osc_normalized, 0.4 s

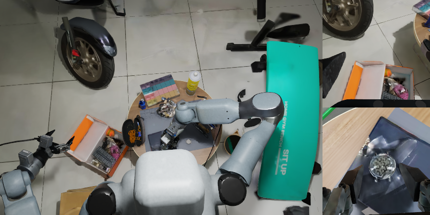R 239 -21 43, -34 33 -88, 71 71 -1, 52. L 298 457 264, 75 -31 -58, -37 -93 1, 101. Camera 27 14 1258, 34 -2 -94, -8 -100 0

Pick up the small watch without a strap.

[-0.001, 0.001, 0.051, 0.000, 0.000, 0.000, -0.04, 0.000, 0.000, 0.000, 0.000, 0.000, 0.000, -1.00]
